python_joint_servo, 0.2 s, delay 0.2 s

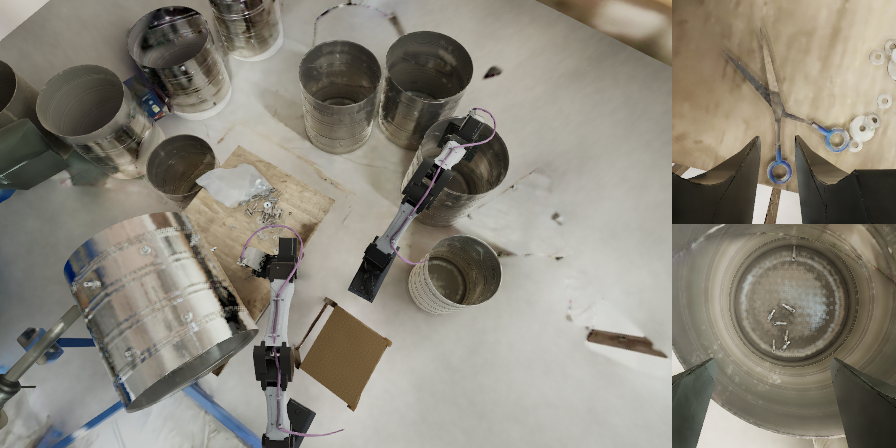R joints -99 129 98 -19 -5 -5, -73 -862 43, -2 -65 -76, -100 3 0, 86. L joints -63 140 123 -58 -42 -70, 313 -116 60, 69 12 -72, 21 -98 3, 25. Camera -9 -16 1324, 14 -27 -95, -88 -48 0
right.servo_j([-1.722, 2.243, 1.710, -0.335, -0.079, -0.092])
right.gripper.move(0.086)
left.servo_j([-1.106, 2.443, 2.154, -1.015, -0.733, -1.220])
left.gripper.move(0.025)

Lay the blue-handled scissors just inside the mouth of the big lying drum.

right.gripper.move(0.087)
left.servo_j([-1.110, 2.469, 2.143, -0.997, -0.754, -1.242])
